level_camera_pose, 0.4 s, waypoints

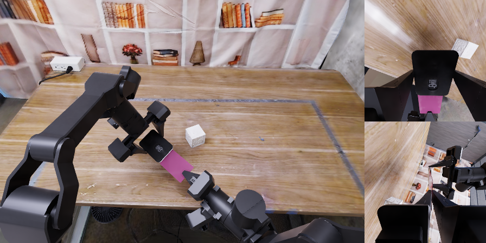R 15 518 287, -69 5 72, -27 -94 -20, 0. L -85 513 386, 37 92 9, 68 -33 66, 60. Camera 644, 0 73 68, 100 0 0
R504629322431505572473406480000 L479628347537592509568467566060

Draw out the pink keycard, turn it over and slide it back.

R503629322432504573474406480000 L479628346538592507568467565020
